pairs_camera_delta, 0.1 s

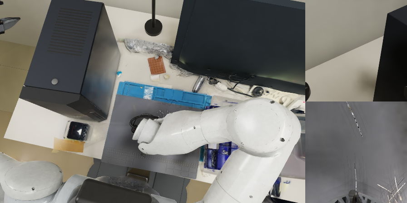R 4 164 851, 0 23 97, 48 -85 21, 1. L -452 -277 626, 58 -43 69, 71 68 -16, 80. Camera 910, 0 -24 -97

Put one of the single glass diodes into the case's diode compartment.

R: position x=+8 y=-1 z=-11 rotation rx=-0.2 ry=+0.1 rz=+0.0 grip=-1
